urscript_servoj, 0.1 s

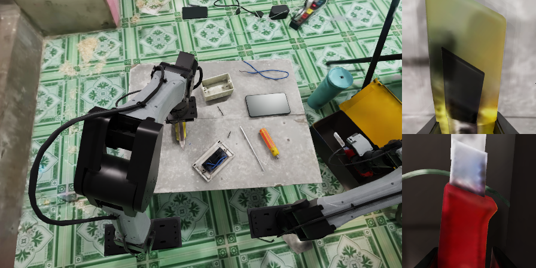R joints -69 143 76 -11 -3 -93, 168 -605 -165, 13 -17 -98, 40 -89 21, 35. L joints -21 113 76 -52 0 -22, 333 77 13, 1 0 -100, 2 -100 0, 34. Camera 79 64 668, 29 -7 -95, -10 -99 4
servoj([-1.1964, 2.4938, 1.3341, -0.2005, -0.0534, -1.6197]) # right
rq_move(163) # right
servoj([-0.3672, 1.9741, 1.3212, -0.9101, -0.0026, -0.3845]) # left
rq_move(165) # left

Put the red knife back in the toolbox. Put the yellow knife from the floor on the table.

servoj([-1.2022, 2.5039, 1.3622, -0.2100, -0.0680, -1.6353]) # right
rq_move(255) # right
servoj([-0.3673, 1.9732, 1.3200, -0.9163, 0.0001, -0.3792]) # left
rq_move(255) # left
